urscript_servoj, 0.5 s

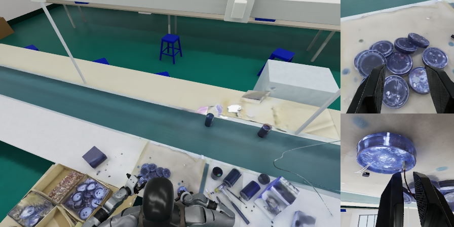R joints -5 -58 35 -54 -104 -50 44, 158 -85 32, 47 33 -82, -58 81 0, 12. L joints 45 75 25 -50 -61 14 -9, 204 134 135, 67 -57 -48, -65 -76 1, 43. Camera -103 -54 1101, 65 2 -76, 1 -100 -3
servoj([-0.0933, -1.0160, 0.6033, -0.9377, -1.8146, -0.8740, 0.7705]) # right
rq_move(219) # right
servoj([0.7784, 1.3010, 0.4386, -0.8786, -1.0631, 0.2513, -0.1618]) # left
rq_move(123) # left

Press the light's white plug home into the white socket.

servoj([-0.0999, -1.0222, 0.6144, -0.9294, -1.8032, -0.8638, 0.7740]) # right
rq_move(255) # right
rq_move(121) # left
